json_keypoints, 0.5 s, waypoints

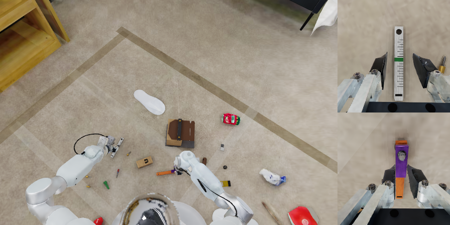R 366 -99 38, -1 18 -98, -99 -13 -1, 17. L 537 290 56, 45 -21 -87, -42 -91 0, 39. Camera 80 -30 1531, 43 -2 -90, -1 -100 2
{"right": {"points": [367.0, -121.1, 156.4, 384.1, -97.0, 38.6, 347.2, -101.7, 38.2]}, "left": {"points": [482.8, 315.8, 160.3, 524.6, 263.6, 56.3, 549.6, 317.0, 56.3]}}

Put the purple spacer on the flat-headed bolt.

{"right": {"points": [366.7, -118.8, 144.3, 375.2, -95.5, 26.5, 355.4, -98.0, 26.2]}, "left": {"points": [482.9, 315.7, 160.3, 524.6, 263.4, 56.4, 549.9, 317.3, 56.4]}}
